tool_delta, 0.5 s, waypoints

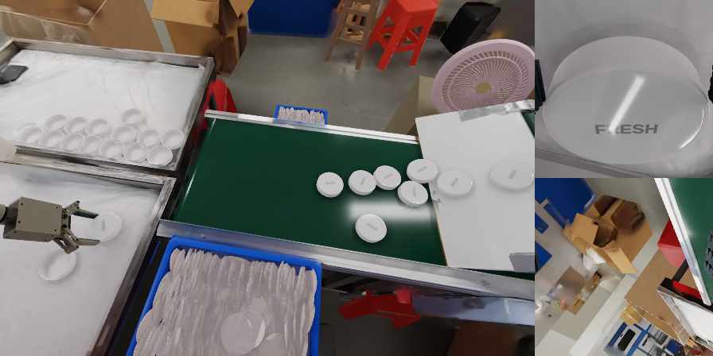R 568 375 269, -32 53 79, -54 58 -61, 75. L -480 635 196, 35 93 13, -36 0 93, 73. Base. Head 0 60. Camera 637, 0 87 50, 100 0 0

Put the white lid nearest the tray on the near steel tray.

R500500500500500500500 L504500502499501500483 E500500
